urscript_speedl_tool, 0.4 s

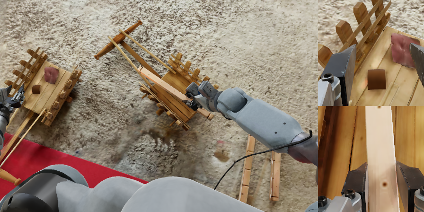R 112 1090 359, -43 84 32, 61 1 79, 24. L -553 984 375, -5 53 85, 100 0 6, 46. Camera 1196, 0 96 29, 100 0 0

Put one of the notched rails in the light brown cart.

speedl(in_tool([-0.025, 0.001, 0.039, 0.00, 0.00, 0.00]), a=5) # right
rq_move(255) # right
speedl(in_tool([0.000, 0.000, 0.000, 0.00, 0.00, 0.00]), a=5) # left
rq_move(136) # left
